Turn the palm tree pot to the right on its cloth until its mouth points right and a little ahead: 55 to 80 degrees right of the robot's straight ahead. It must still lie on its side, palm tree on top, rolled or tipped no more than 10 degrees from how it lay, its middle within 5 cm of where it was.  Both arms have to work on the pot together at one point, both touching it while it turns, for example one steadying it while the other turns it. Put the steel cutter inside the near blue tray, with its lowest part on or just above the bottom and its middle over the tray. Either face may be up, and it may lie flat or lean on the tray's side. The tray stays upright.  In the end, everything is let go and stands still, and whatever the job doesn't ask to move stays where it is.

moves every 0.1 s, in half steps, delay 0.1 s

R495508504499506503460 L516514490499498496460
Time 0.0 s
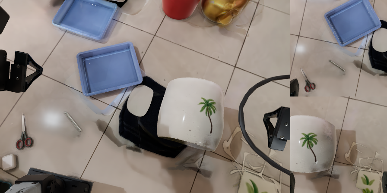C573 R569584263509588546598499481098 L436587292509589544598500479098

R488516508498512505460 L531528481497494492460
R484526514494520508460 L549538470500492487460
R479528518495524510460 L557536462503486484476
R479530520495530510460 L559536456502484482487
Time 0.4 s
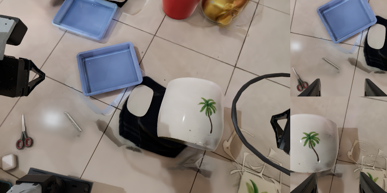C573 R566587265509590543597502476028 L443594288513590541598495479037

R488524515496524508472 L538522470502484487500
R489524517496526508488 L538524474502482487500
R485526518494528508500 L544532474502482487500
R480532522493530511500 L553542463500482483500
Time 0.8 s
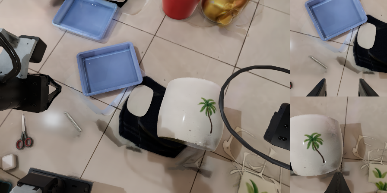C573 R563591267509591539594505466000 L452601283517590541598489483036

R487524517496524508500 L535526473500482487500
R488524515496526508500 L535526473500480487500
R484524516496526508500 L544532474501480485500
R480532522494528508500 L552542465500480483500
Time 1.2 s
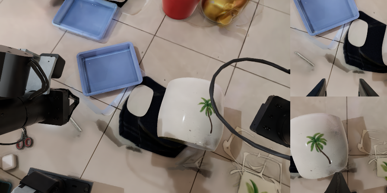C573 R561595269509593535589508455000 L460608278521589540598483487036

R485526518496522508500 L532526476500480487500
R486526515496524508500 L532526476500478487500
R482524517496526508500 L540532476501478485500
R477530520494528508500 L550542468500478483500
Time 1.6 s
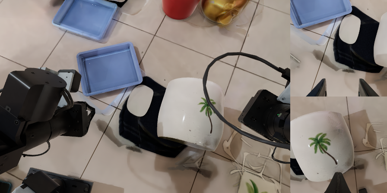C573 R558599271508595531583511446000 L468614273525588540597476492036

R485526518496524506500 L531528479500480487500
R487526517496524506500 L531528479501478485500
R483526518496526508500 L539530478503478484500
R477532520494528508500 L550542468500480483500
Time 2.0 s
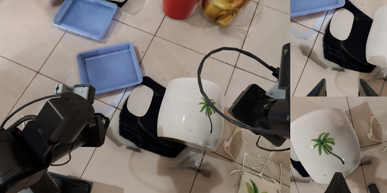C573 R555603273508596528576512437000 L476621267529587540595470497036

R484526516496522506500 L531528481500480487500
R484526516496524506500 L530530483500478487500
R482528517496524506500 L540536482499478485500
R477534520494528508500 L549548470497480484500
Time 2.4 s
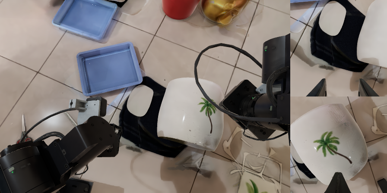C573 R552607275506597524569513428000 L484627263533585542593463502036

R482528515496522506500 L531538481497480491500
R482526515496522506500 L531536481499480490500
R479526518496524508500 L542538481499480485500
R474534522495526510500 L550548472499480485500
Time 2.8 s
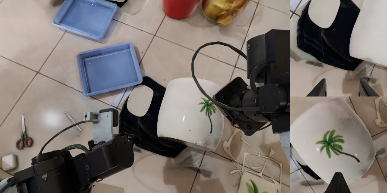C573 R550611277505598520560513421000 L492634258537583542590456507036

R478526516496522508500 L530538481499480490500
R475526515494522508500 L530536483499480490500
R474528517495524510500 L541536484499480485500
R473530520495524510500 L545544478500482487500
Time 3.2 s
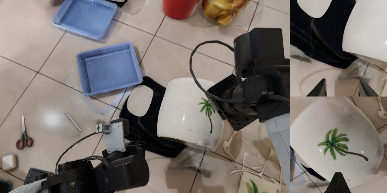C573 R547616279504599516550512414000 L500641254540581542586451513036

R474524517497520510500 L530540483499484492500
R477520514499518509500 L525532492501484491500
R479516513499516509500 L522524497501486491500
R479518512498514507500 L520524497502488493500
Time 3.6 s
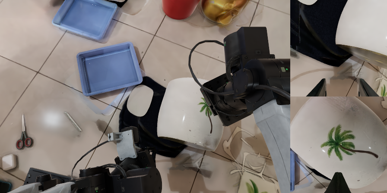C573 R545619281502599515541513410000 L506647251542580543583447518036

R480518511496510506500 L516520499501490496500
R482514510498508505500 L513516500501492496500
R484512510498508505500 L511512501502492495500
R484508510499506504500 L512510498502494495500
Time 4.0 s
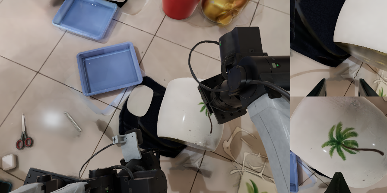C573 R544621282501599513537511408000 L509650250543579544581445521036

R484508510499506504500 L510514499503494497500
R485508512501506504500 L510514499503494497500
R485508512 L506510500
R486506509 L502506499
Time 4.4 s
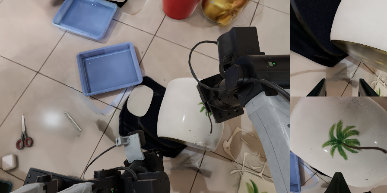C573 R543621282500599513534512407000 L511652250543579544579444523036

R489506506 L501500502
R489506506
R491506505
R491506505
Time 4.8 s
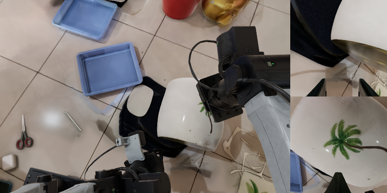C573 R543622283500599513533512406000 L510653250543578545579444523036

R493504504
R494502502
hold
hold
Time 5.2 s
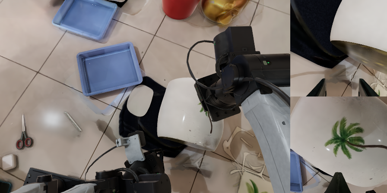C573 R542622283499599513533512406000 L511652250543578546579443523036

hold
hold
R500524500492500501500 L503510503
R501548497483500500500 L506518506497498499500
R501558497479500501500 L506528513
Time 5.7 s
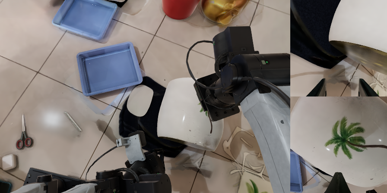C573 R542625283499600510533509406000 L512653250544577546578442523036

R502552495481500500500 L508532516496496501500
R502536495487500500500 L508532518
R502526495490500501500 L508532523496494499500
R502520495494500500500 L510530524495496498500
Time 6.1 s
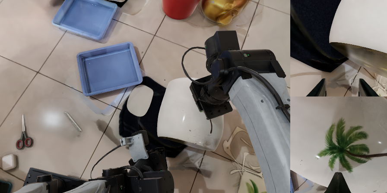C573 R541632283499600501533501406000 L514658252543577547577441525036

R504520494 L508532525494496500500
R504518492 L505528526492498501500
R504520488 L507524525494498500500
R504520486 L508512518
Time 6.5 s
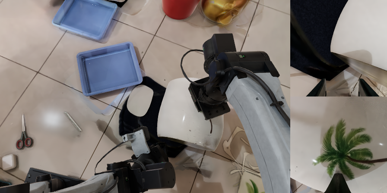C573 R541634283499600500533501406000 L515663256542577548575441529036

R505524484 L508508512
R504524482 L505502526489502493500
R504524482492500501500 L501500540482502485500
R504524482489500499500 L490502546483508487500
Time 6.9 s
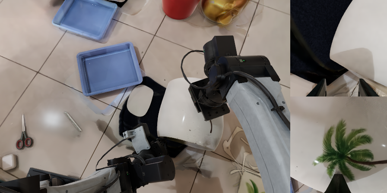C573 R541634284498600504533504406000 L515664259544578545573440532036

R506524479489500499500 L483500548486512490500
R506524479489500499500 L483492556494510494500
R504524480487500500500 L489486559501508496500
R504524480487500500500 L495482559503506497500
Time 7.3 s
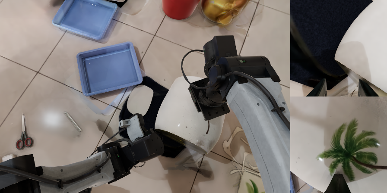C573 R541634284499600505533505406000 L511667266547580537573441536036

R504524480487500500500 L499480559505506496500
R504524480489500499500 L505480564504504494500
R504524482489500499500 L513478568506504494500
R504524480487500500500 L522476571506504494500
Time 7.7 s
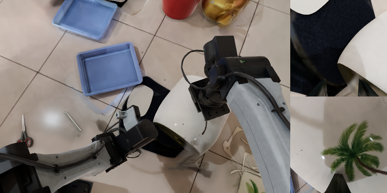C573 R541634284499600505533505406000 L508668272546581536573442536036

R504524480487500500500 L529472572508504491500
R504524482487500500500 L534470573508506491500
R504524482489500499500 L538470567506506492500
R504524482489500499500 L537468553505508490500
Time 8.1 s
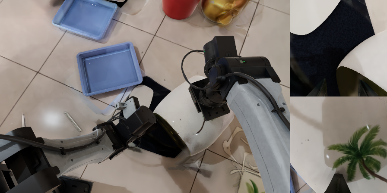C573 R542634283499600504533505406000 L508668280545581537573443537036

R502524482490500501500 L539468546505508490500
R502524482488500502500 L540468541504508488500
R502524482488500502500 L540468543504506488500
R502524482489500499500 L541468541504508488500
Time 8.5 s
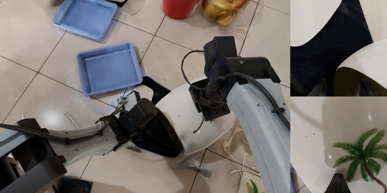C573 R542634283499600504533504406000 L509669285544582538574444537035

R503524484489500499500 L540466537504508488500
R502524482489500499500 L542466536506508487500
R502522482488500502500 L542466536506508485500
R502522482488500502500 L544466536504508486500
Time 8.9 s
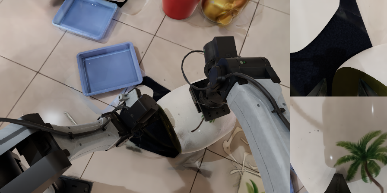C573 R542634283500600504533504406000 L510669287543582538574444537035

R501522485490498501500 L542464530504508486500
R502522487490500501500 L541464526504508486500
R501522485490500501500 L539464522504508486500
R501524485490500501500 L539464521504508486500
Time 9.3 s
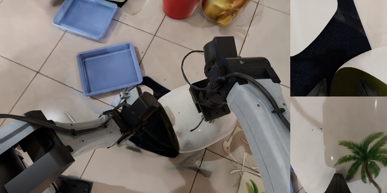C573 R542634283500600504533504406000 L510669288543582538574444537035

R501522485490500501500 L539464521504508486500
R500522483488500502500 L537464521504508486500
R500522483488500502500 L536464517504508486500
R501524485490500501500 L531470510504508488500
